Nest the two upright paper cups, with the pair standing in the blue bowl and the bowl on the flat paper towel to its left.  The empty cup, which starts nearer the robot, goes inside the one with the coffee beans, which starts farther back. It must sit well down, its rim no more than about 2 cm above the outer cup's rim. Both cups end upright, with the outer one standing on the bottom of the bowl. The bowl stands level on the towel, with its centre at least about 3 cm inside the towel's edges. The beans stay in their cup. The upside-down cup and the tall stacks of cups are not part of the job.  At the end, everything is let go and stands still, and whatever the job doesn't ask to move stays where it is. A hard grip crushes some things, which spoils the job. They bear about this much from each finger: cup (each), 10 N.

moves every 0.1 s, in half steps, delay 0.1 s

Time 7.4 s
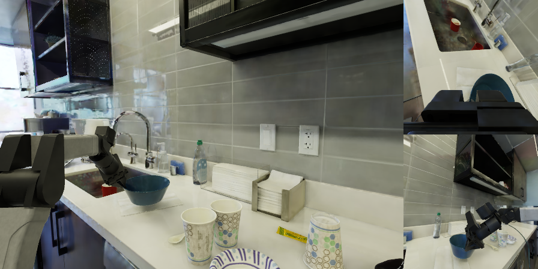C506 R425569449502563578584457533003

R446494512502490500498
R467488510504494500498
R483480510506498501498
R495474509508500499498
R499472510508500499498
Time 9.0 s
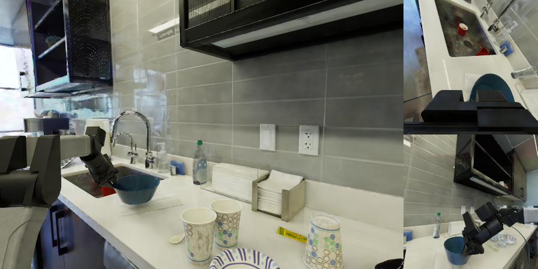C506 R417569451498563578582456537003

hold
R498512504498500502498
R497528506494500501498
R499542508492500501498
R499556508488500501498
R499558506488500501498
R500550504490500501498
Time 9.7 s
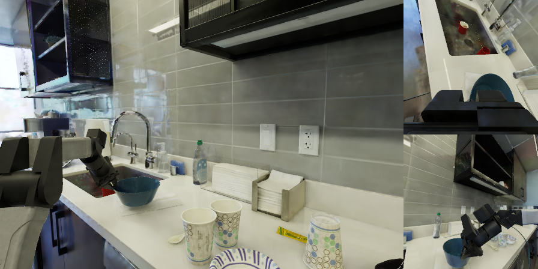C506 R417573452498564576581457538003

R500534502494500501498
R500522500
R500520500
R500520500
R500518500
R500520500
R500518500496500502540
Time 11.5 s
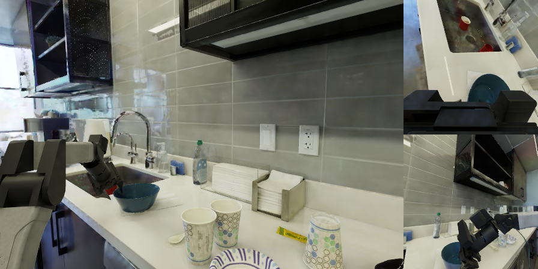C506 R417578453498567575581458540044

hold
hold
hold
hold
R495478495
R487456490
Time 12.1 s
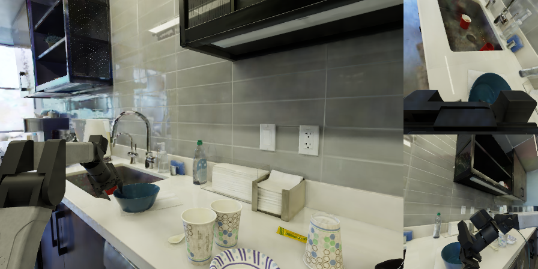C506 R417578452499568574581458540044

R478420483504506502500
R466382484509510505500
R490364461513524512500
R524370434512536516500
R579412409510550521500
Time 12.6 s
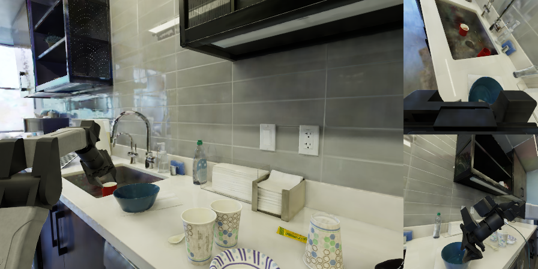C506 R412564449499566575585461536044

R616428399513558524500
R634440401519562524500
R632442419525564525500
R614444437529562526500
R601446445531558524500
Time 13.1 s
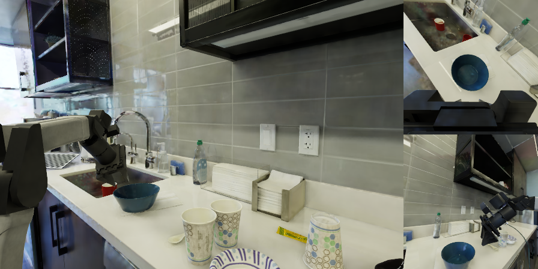C506 R433558429516567573596473503044

R599448445531558524500
R601450443531558524500
R603450442533560524496
R601452441534560522500
R602456439532558522500
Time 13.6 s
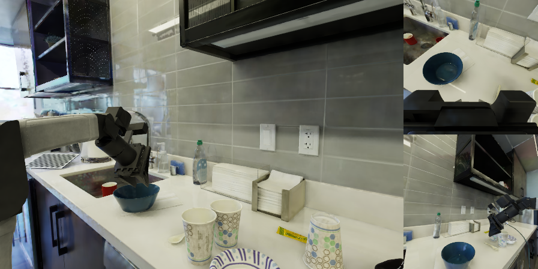C506 R454556416534564569593490464039

R600458437530558522500
R604462434530558522500
R605466430528556521500
R605470426526554521500
R606474424526550521500
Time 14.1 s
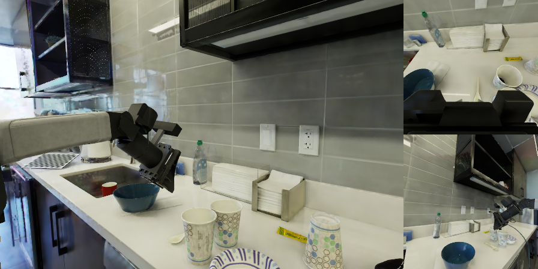C506 R477554401551563559571509430039

R595478425522544521500
R587478428520538518500
R571478442516528514500
R564474455515520510500
R556474468513512506500
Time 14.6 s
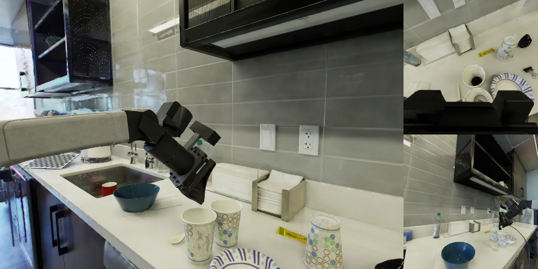C506 R498554385559565547544523413039

R549480476510506503500
R530482487506500501500
R512480499504498496500
R503476506505496495500
R504474504505496495500
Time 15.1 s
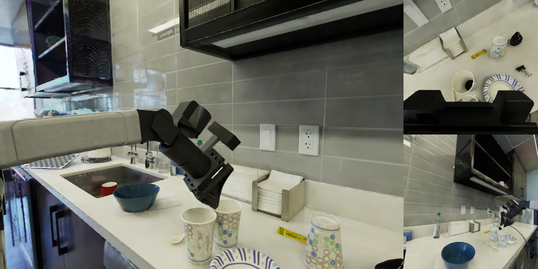C506 R506555380559566545537527411039

R504474502505496495500
R504474504505496495500
R504478504503498494500
R504486502
R502494500
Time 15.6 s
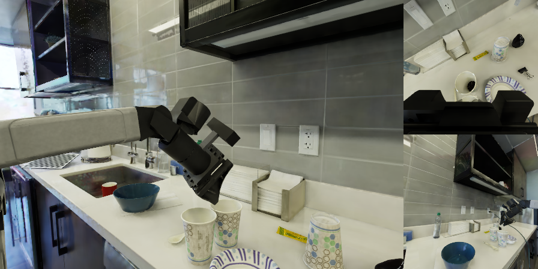C506 R506552381559565548539529413039

hold
hold
hold
R521512507
R541526515
R560542523
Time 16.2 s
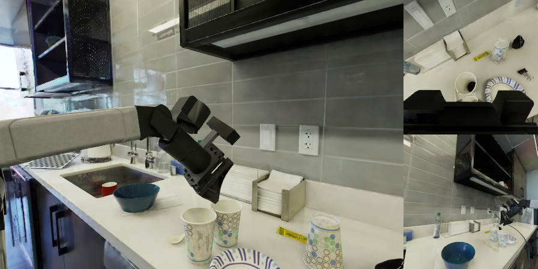C506 R506552381559565548540528413039

R573552529
R571548528
R563538529507500493500
R549524526507500491500
R542518521507500491500
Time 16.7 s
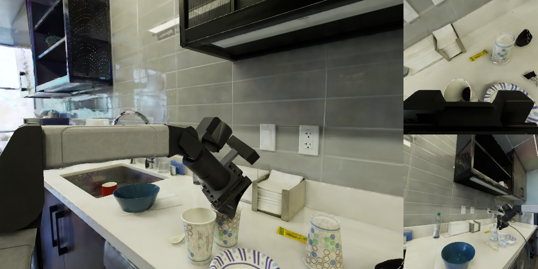C506 R517564385558568545538527411039

R528514515507500493500
R519514508
R512514503
R508516503
R506516501
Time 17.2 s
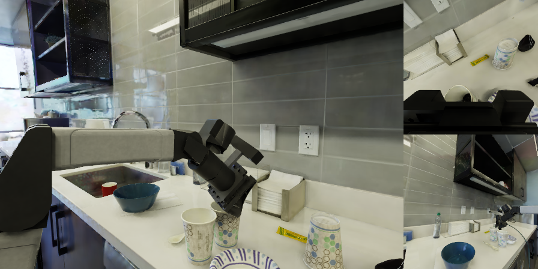C506 R520563387561564547539528412039

R506518501
R504514498
R504508500
R504504502
hold
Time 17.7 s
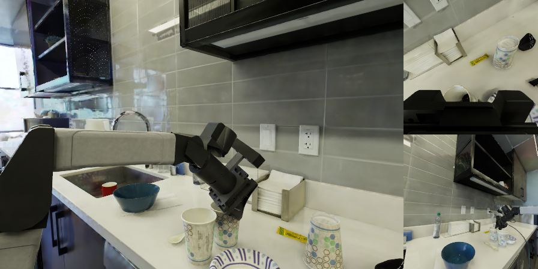C506 R521565387561564548539528412039

R500504500
R498504500
hold
hold
hold
R498502500498500502467
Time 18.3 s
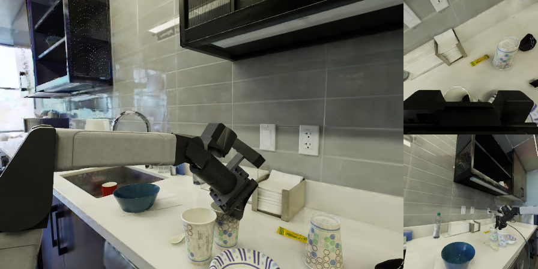C506 R521565387561563548539528413039

R498502500498500502467
R498502500498500502480
hold
hold
hold
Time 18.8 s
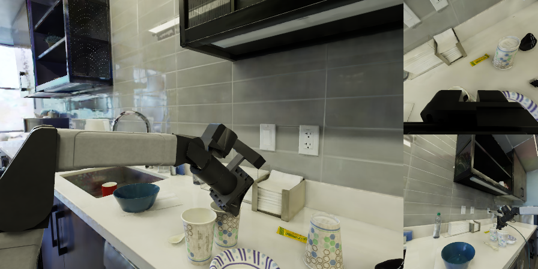C506 R522566387561564548539528412003

hold
hold
hold
R495478507500498502500
R494460515500496502500
R488428533502492500500
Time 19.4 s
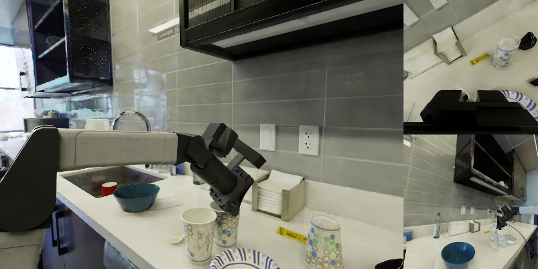C506 R521565387559566547539528412003

R479404546502488498500
R450392567504480496500
R425396576504476496500
R396428582504470498500
R381454585502466500500
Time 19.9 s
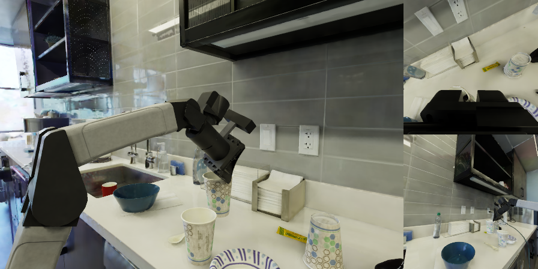C506 R516545399557562555549529418003

R373478586502466502500
R375480588504466500500
R377478590508466497500
R380474593513466495500
R382476595515466496500
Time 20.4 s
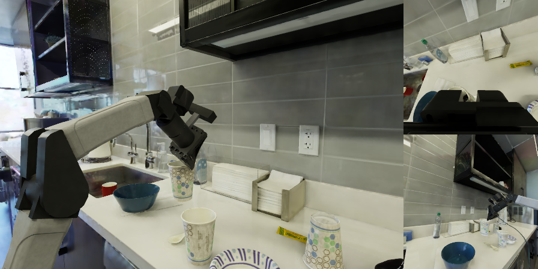C506 R489542417541563566567529432003

R384478599517466494500
R385480601519468494500
R387482604523470495500
R398480599523474497500
R408478596525476497500
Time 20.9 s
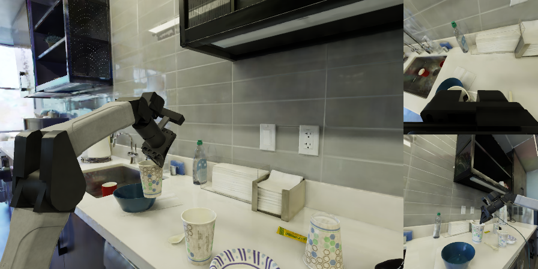C506 R463545434524562575582529450003

R424478586522482499500
R433478577522484499500
R444474564520488500500
R453470557520490500500
R473466543520496500500
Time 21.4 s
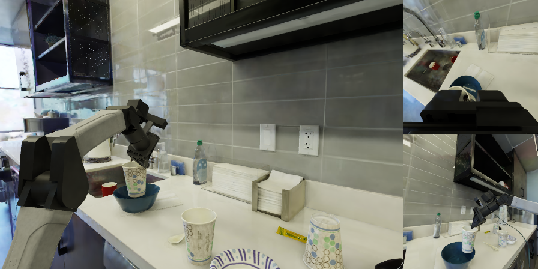C506 R447548446514560579588529462003

R487468529518498500500
R496468520516500502500
R498468518516502502500
R498468518516502502500
R498468518516502502500
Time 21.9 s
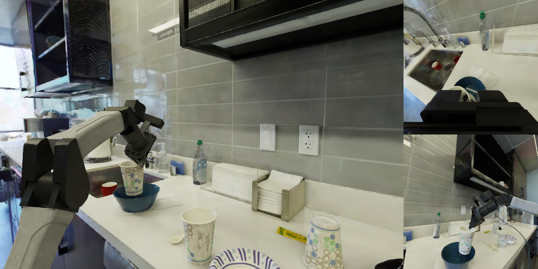C506 R445548448512559580589530464003

R498470516514500500500
R499474512512500499500
R497482508508500499500
R498486502
R496492498
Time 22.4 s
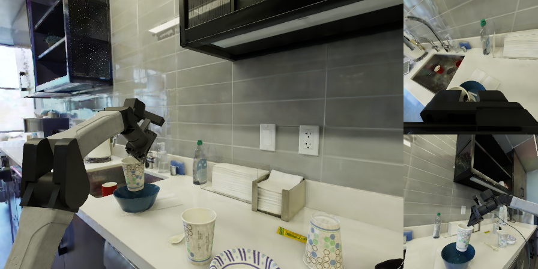C506 R445545451513554583588532466003

R496496496
R497496494
R499498494
R501498494
R501498494
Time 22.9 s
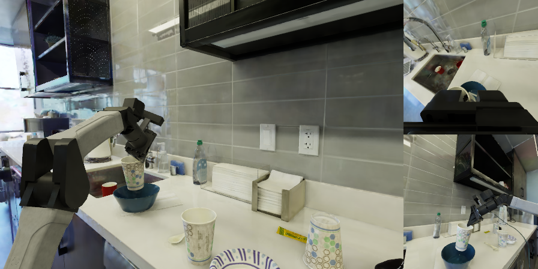C506 R445545451512554583588532466003

R501494494
R500492496
R500492496
R500496496
hold
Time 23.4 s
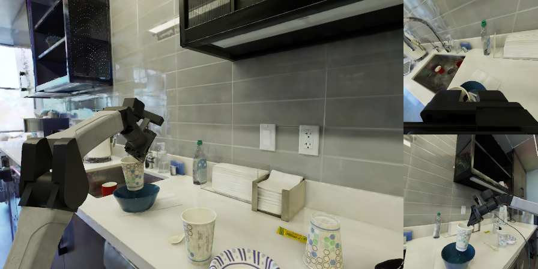C506 R444545451512554584588532466004

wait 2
R500506502
R500506502
R503530508494500501500
R506556517488500501500
R507584523484502502500
R508608531478502501500
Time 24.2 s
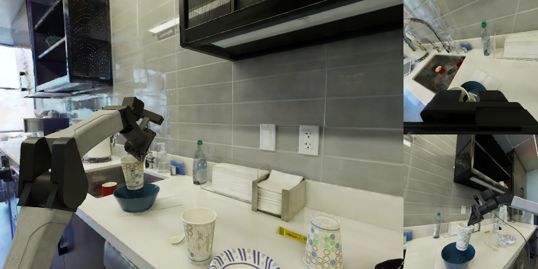C506 R444544451512553584588533466004

R508622533475502503500
R508622533475500503500
R505600527480500502500
R504576521486500500500
R502554514490500501500
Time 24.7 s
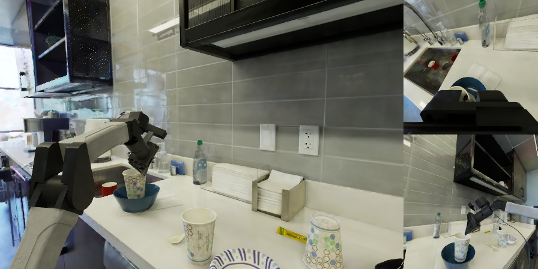C506 R445558454512562578588530463004

R503542512492500499500
R503540512492500499500
R503540512492500499500
R503540512492500499500
R503540512492500499500
R503534510494500499533
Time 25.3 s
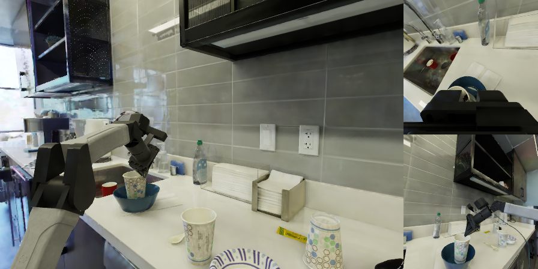C506 R445561455512563576588530462004

R501518506496500500533
R502498502500500500522
R502492500
hold
R500506496
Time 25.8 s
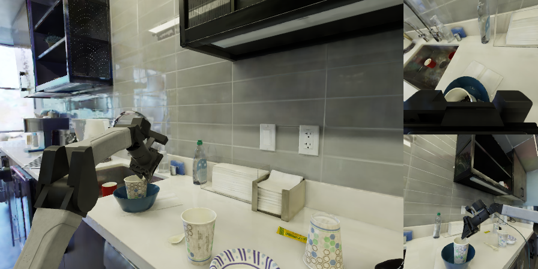C506 R446564456512564576587529461037

R500506496
R500506496
R500506496
R500506496
R500506496
R500506496
R500506496
R500506496
R500504498
R500504498
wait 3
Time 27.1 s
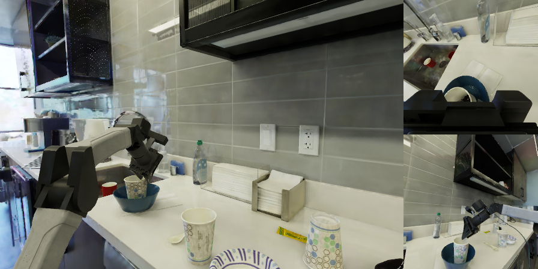C506 R445564456512565575587529461036

R495482489
R490462479
R487428458504504498500
R485392442510508497500
R505382402510518497500
R528374366510526497500
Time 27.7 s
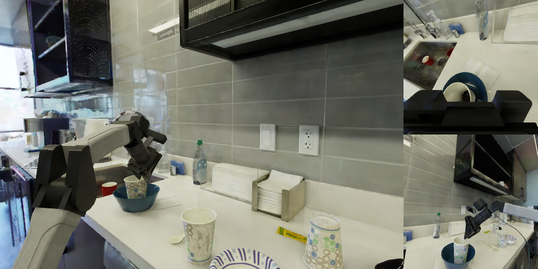C506 R445561451513568572587527459036

R559396342513536495500
R581420338515544496500
R601452343515552494500
R603464359517556492500
R598470366519554492500
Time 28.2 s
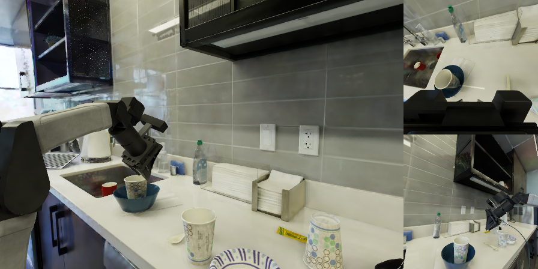C506 R455550417530568567577525441036

R596470366521552490500
R594470368521550488500
R589470371521546488500
R580472386521538488500
R572478398519532490500
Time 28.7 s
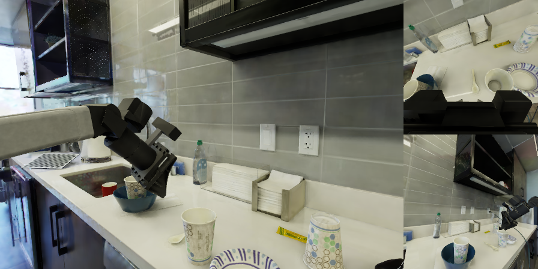C506 R474552387553565555554524420036

R560482416515522490500
R549482429513514491500
R537482446513504491500
R531480455511500491500
R517476478511496489500
